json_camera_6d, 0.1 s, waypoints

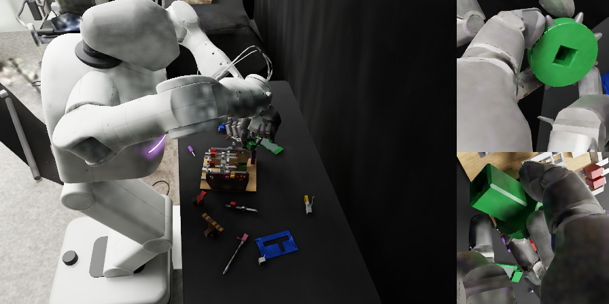R 77 -28 1119, -25 85 46, -84 5 -54, 37, tips -48 -73 198, -46 -120 200, -24 -78 97, -5 -82 91, 16 -87 80. L 63 -35 1137, -2 66 -75, 9 75 65, 40, tips -47 71 198, -47 122 199, -25 77 99, -5 79 94, 14 83 85. Camera 1058, 0 -69 -73
{"right": {"position": [0.077, -0.028, 1.119], "rotation": [0.481, 0.521, -0.705, -0.840, 0.045, -0.540], "gripper": 0.037, "thumb": [-0.048, -0.073, 0.198], "index": [-0.046, -0.120, 0.200], "middle": [-0.024, -0.078, 0.097], "ring": [-0.005, -0.082, 0.091], "little": [0.016, -0.087, 0.080]}, "left": {"position": [0.063, -0.035, 1.137], "rotation": [-0.996, 0.055, 0.073, 0.089, 0.751, 0.654], "gripper": 0.040, "thumb": [-0.047, 0.071, 0.198], "index": [-0.047, 0.122, 0.199], "middle": [-0.025, 0.077, 0.099], "ring": [-0.005, 0.079, 0.094], "little": [0.014, 0.083, 0.085]}}

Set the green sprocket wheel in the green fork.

{"right": {"position": [0.076, -0.023, 1.124], "rotation": [0.482, 0.520, -0.705, -0.840, 0.045, -0.541], "gripper": 0.037, "thumb": [-0.048, -0.073, 0.198], "index": [-0.046, -0.120, 0.200], "middle": [-0.024, -0.078, 0.097], "ring": [-0.005, -0.082, 0.091], "little": [0.016, -0.087, 0.080]}, "left": {"position": [0.062, -0.034, 1.136], "rotation": [-0.996, 0.057, 0.072, 0.090, 0.750, 0.656], "gripper": 0.000, "thumb": [-0.047, 0.071, 0.198], "index": [-0.047, 0.122, 0.199], "middle": [-0.025, 0.077, 0.099], "ring": [-0.005, 0.079, 0.094], "little": [0.014, 0.083, 0.085]}}
